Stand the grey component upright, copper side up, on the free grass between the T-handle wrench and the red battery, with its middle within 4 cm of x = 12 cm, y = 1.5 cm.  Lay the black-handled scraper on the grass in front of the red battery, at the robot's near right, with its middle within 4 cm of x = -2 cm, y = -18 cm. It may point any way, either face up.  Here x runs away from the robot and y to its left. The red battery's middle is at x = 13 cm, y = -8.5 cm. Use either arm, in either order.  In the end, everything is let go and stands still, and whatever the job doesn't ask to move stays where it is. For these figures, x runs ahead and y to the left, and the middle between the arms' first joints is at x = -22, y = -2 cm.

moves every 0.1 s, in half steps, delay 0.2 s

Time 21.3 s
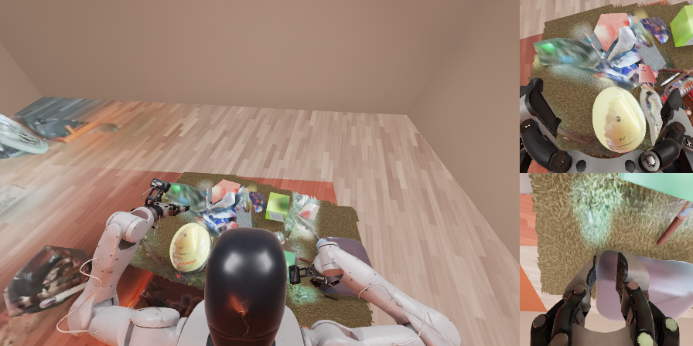C547 R566754321491600500501500600023e625686266 L416692384526557578594502467121e369709285

R556512477500506498500
R566514474500508498500
R544510480500506500500
R544520474500508498500
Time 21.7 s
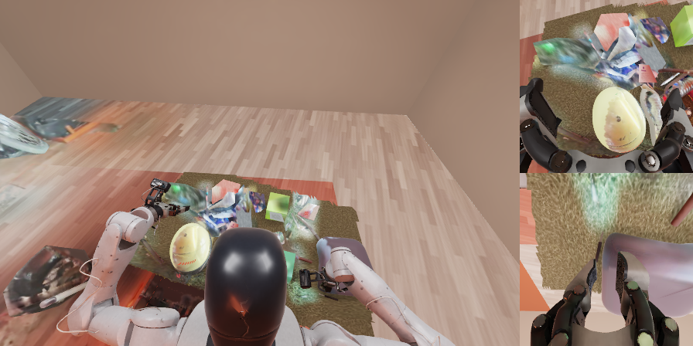C547 R577755318492600501504499600023e625692253 L416692384526557578594502467121e369709285

R552528471504506496500
R557532467504508498500
R536522475500506500500
R534526475504506498500e490442461
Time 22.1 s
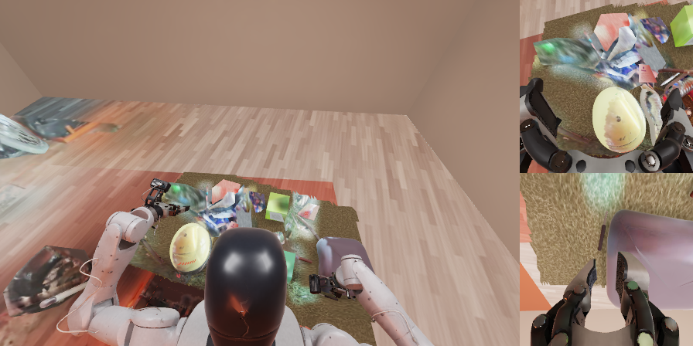C547 R587759314495600504507496600023e623694240 L416692384526557578594502467121e369709285

R540534474507504493500e486442455
R541538460501504494500
R528530471502504496500
R520522478
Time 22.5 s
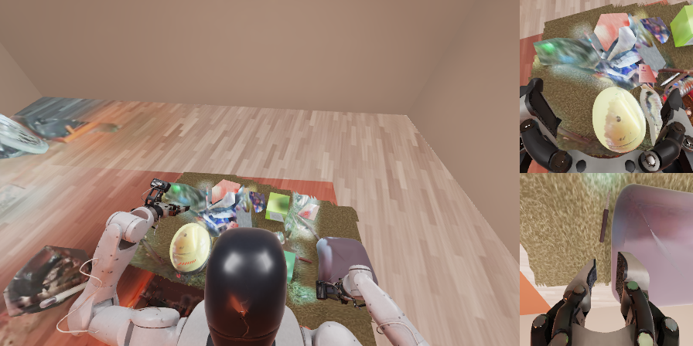C547 R595765310498600509510491599023e621687231 L416692384526557578594502467121e369709285

R513518485502502500500
R513516489504502498500
R511512491e495474492
R505510493502502500500e498466500
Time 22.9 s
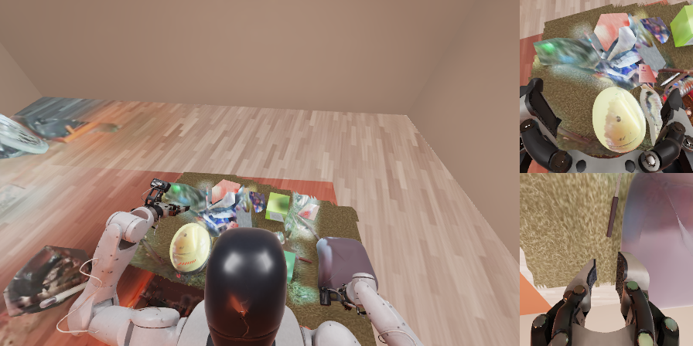C547 R599769306500599511511489599023e618686226 L416692384526557578594502467121e369709285

R509512489
R509512489500502498500
R509510491
R505508491502502500500e498472502
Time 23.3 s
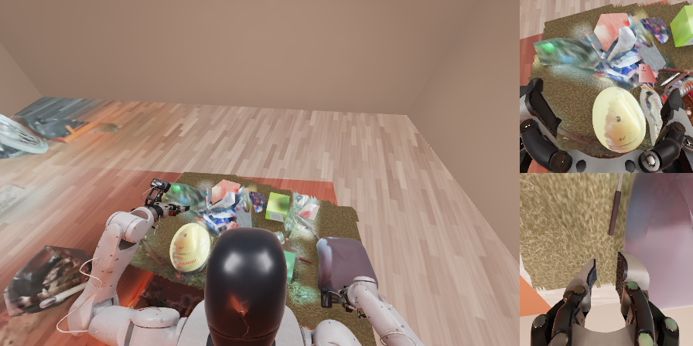C547 R601771306501599513512487598023e618682225 L416692384526557578594502467121e369709285

R502504496e500474504
R501504492
hold
hold
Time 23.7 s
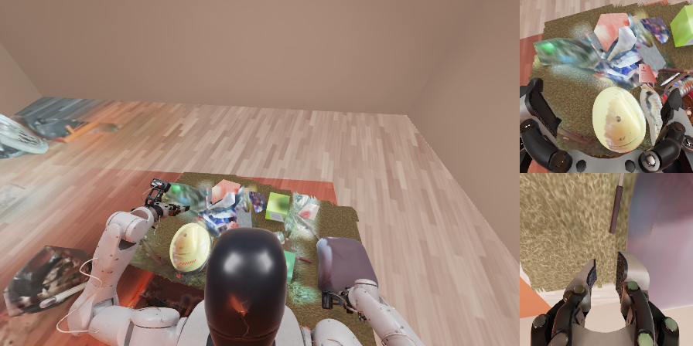C547 R602772305501599514513486598023e617679225 L416692384526557578594502467121e369709285

hold
R496516502512500497483
R490530505524500496483
R484538499526500500485
R486536501526500500495e491482491
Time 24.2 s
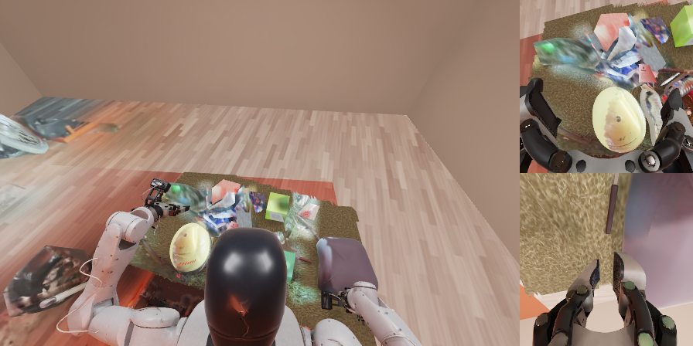C547 R602774306504598521512478597010e617678224 L416692384526557578594502467121e369709285

R489530495518500498500e498484500
R491526493506500499500
R494522501504500502500
R499518506
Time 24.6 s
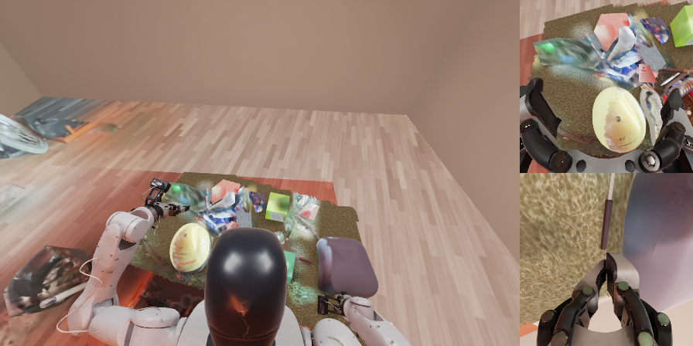C547 R600780308505593538512462592000e615676222 L416692384526557578594502467121e369709285

R498516504502500500500
R498510504
R498510502
R501512506
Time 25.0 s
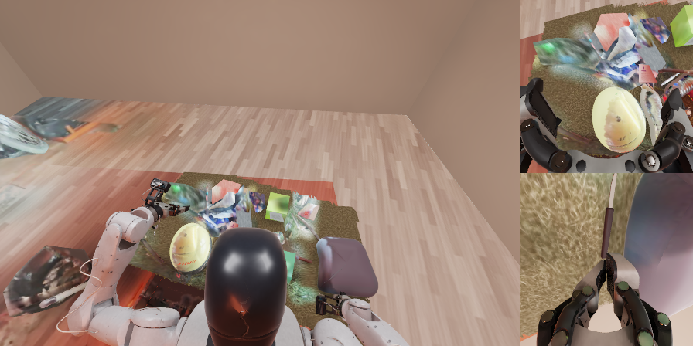C547 R599783309505591540512460591000e617678224 L416692384526557578594502467121e369709285

R501512508
R500506504
hold
hold
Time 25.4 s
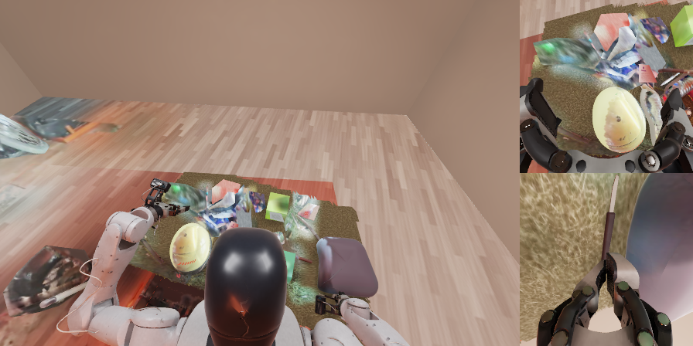C547 R599785310505592540511460591000e618679226 L416692384526557578594502467121e369709285

hold
R500504504
R501506508
R501506506
R500506502
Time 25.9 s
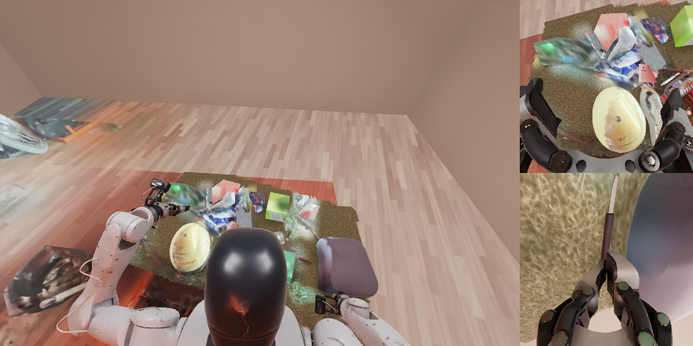C547 R599786310505592540512460591000e618679227 L416692384526557578594502467121e369709285

R500504498
R500502496
R497502486
R494502474
